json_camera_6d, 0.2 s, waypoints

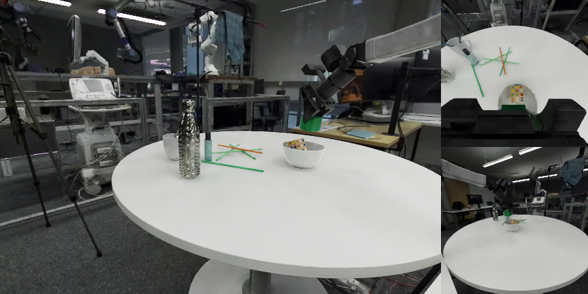R 317 -96 819, -43 50 76, 83 -13 55, 46. Camera 300, 2 -97 -26
{"arm": {"position": [0.317, -0.096, 0.819], "rotation": [-0.372, -0.858, 0.354, 0.825, -0.131, 0.550], "gripper": 0.046}}

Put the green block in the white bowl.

{"arm": {"position": [0.323, -0.065, 0.837], "rotation": [-0.389, -0.834, 0.392, 0.824, -0.124, 0.553], "gripper": 0.002}}
